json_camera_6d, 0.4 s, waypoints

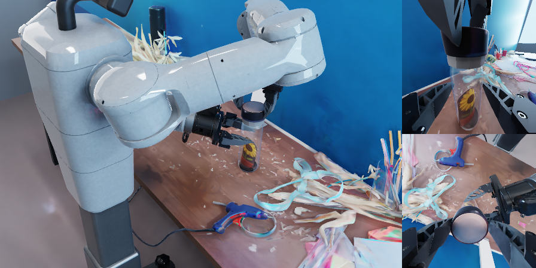R 144 -67 1202, 0 82 57, -85 -30 43, 68. L 137 5 1250, 97 26 -2, -16 56 -81, 59. Camera 827, 0 -82 -57
{"right": {"position": [0.144, -0.067, 1.202], "rotation": [-0.526, 0.482, -0.701, -0.851, -0.297, 0.434], "gripper": 0.068}, "left": {"position": [0.137, 0.005, 1.250], "rotation": [0.198, -0.787, -0.585, -0.162, 0.562, -0.811], "gripper": 0.059}}

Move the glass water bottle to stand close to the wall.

{"right": {"position": [0.143, -0.061, 1.206], "rotation": [-0.526, 0.482, -0.701, -0.851, -0.298, 0.433], "gripper": 0.027}, "left": {"position": [0.136, 0.005, 1.250], "rotation": [0.197, -0.787, -0.584, -0.162, 0.562, -0.811], "gripper": 0.019}}
